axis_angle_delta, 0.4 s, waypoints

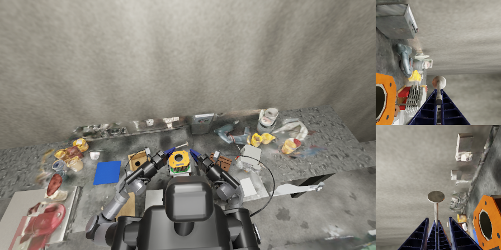R 412 -53 259, 82 57 -1, -1 0 -100, 30. L 433 47 264, 72 -70 -2, 0 -3 100, 7. Camera -106 -21 1155, 62 -2 -78, -5 -100 -1

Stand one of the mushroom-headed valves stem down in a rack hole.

right position: -0.3 0.8 0.5; rotation: -0.09 -0.72 0.69 0.8
left position: -0.6 -0.9 0.0; rotation: -0.94 0.24 -0.23 1.3; gripper: 0.0
